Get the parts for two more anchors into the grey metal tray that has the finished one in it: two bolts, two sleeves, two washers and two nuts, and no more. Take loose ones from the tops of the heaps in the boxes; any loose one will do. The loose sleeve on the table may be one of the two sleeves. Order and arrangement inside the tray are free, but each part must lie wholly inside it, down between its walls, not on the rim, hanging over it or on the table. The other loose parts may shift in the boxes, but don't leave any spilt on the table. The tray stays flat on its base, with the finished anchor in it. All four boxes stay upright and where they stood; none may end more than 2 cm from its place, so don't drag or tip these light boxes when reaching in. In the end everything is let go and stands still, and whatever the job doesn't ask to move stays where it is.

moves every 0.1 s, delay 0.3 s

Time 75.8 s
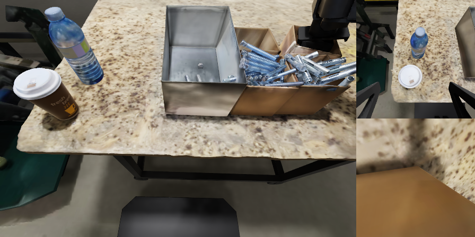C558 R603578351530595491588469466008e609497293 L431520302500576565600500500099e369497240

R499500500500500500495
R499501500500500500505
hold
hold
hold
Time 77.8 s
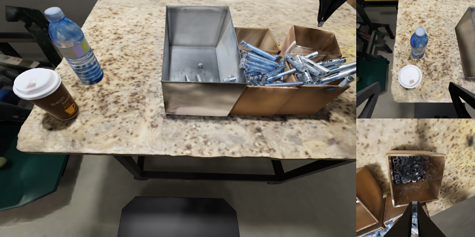C558 R584546352525597495593475474007e603477290 L431520302500576565600500500099e369497240

R472495501503495502500
R463497500502494503500
R471498499501494502500
R474501498501494502500
R471501499501494503500e488498505
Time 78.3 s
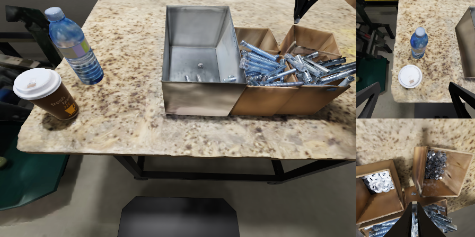C558 R568545353520598500596480482007e597475292 L431520302500576565600500500099e369497240

R463501499501493504500e484498507
R473498500502495501500
R474498498501495502500
R470500499501494503500
R461501499501493504500
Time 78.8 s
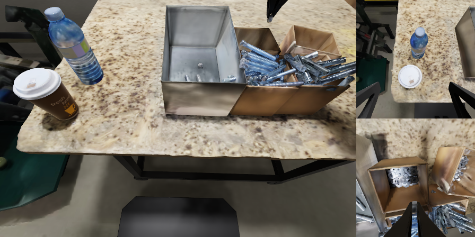C558 R553545353516599504598484492007e590475296 L431520302500576565600500500099e369497240

R473500499501495502500
R476499500501496502500
R472498501502496503500
R463499501501494504500
R474499502501496503500
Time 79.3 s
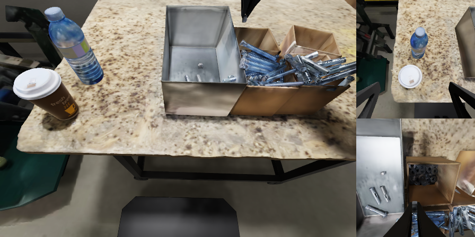C558 R540546352512599506599488500007e583476299 L431520302500576565600500500099e369497240

R477499504502497503500
R472498504502496504500
R464499503501494504500
R474499501501496503500
R482510503501498502500
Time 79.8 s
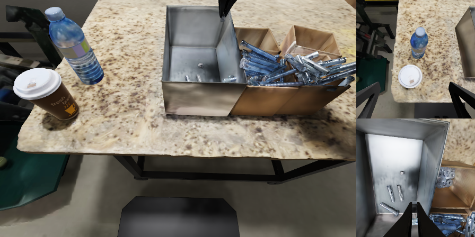C558 R524546353505599509599494509007e576478302 L431520302500576565600500500099e369497240

R482520504501498502500
R480527503501498502500e491528512
R485530501e495530511
R496533501
R504535504
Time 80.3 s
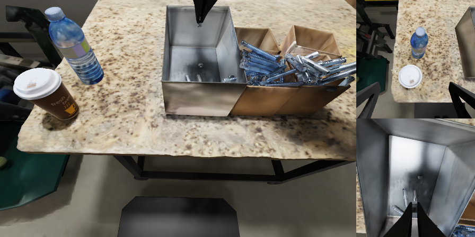C558 R511553353501599511599497517007e570484306 L431520302500576565600500500099e369497240

R505522503
R505521503
R505522506
R505525504
R505519503
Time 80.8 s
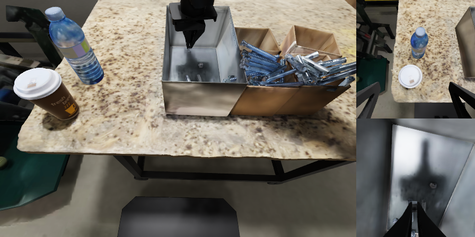C558 R508568352500600510598499518007e568496310 L431520302500576565600500500099e369497240

R505512505
R504510506
R504512505e503514502
R504511504e503513501
R502509502
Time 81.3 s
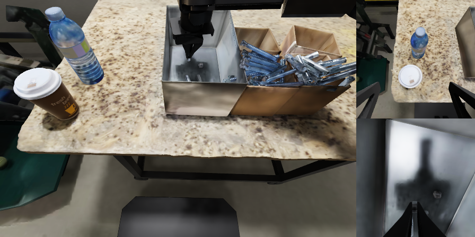C558 R509576352499600510599499517007e568502311 L431520302500576565600500500099e369497240

R503502504
R503502505
R503505505
R503507504
R503504504
